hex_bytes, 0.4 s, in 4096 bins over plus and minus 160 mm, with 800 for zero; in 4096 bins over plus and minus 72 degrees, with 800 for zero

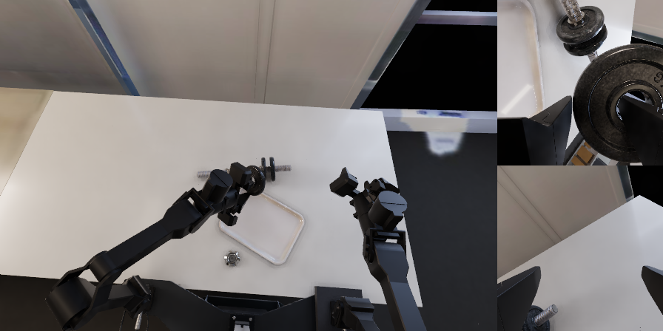R 318 668 278, 7 39 92, 85 46 -27, 85. L 13 729 263, 64 60 48, 25 -75 61, 34. Camera 914, 1 90 43, 100 -1 0

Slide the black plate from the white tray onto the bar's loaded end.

68F5C07C78CF78E7AC0097FE8058008058067FBFFF
